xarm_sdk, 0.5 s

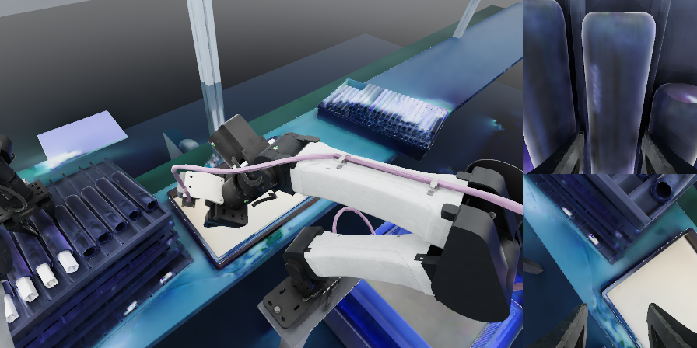R 206 -137 278, 47 39 -79, 78 -60 17, 40. L 466 149 205, -10 -2 -99, 16 -99 1, 38. Camera -115 1 755, 52 -44 -73, -64 -77 1
right.set_servo_cartesian([206.5, -136.8, 278.3, 167.7, -36.0, 60.1])
right.set_gripper_position(381)
left.set_servo_cartesian([466.4, 148.9, 204.9, 179.6, 6.1, 9.0])
left.set_gripper_position(361)

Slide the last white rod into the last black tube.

right.set_servo_cartesian([206.8, -136.7, 278.6, 167.6, -36.1, 60.1])
right.set_gripper_position(382)
left.set_servo_cartesian([416.5, 161.2, 271.1, 180.4, -1.4, 8.7])
left.set_gripper_position(570)
